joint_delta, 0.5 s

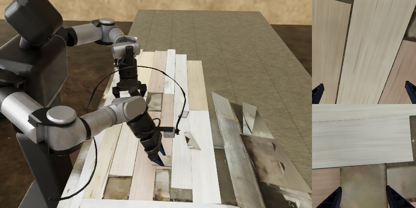R joints -81 -52 73 -91 -59 68 -22, 529 -161 66, 50 -2 -86, -4 -100 0, 56. L joints -68 67 -54 -115 85 89 -79, 340 183 97, 0 0 -100, 97 26 0, 103. Camera 565 -887 875, -7 80 -59, 100 8 -1

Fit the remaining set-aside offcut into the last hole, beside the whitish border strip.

R533461486639435410327493 L500500500500500500500501
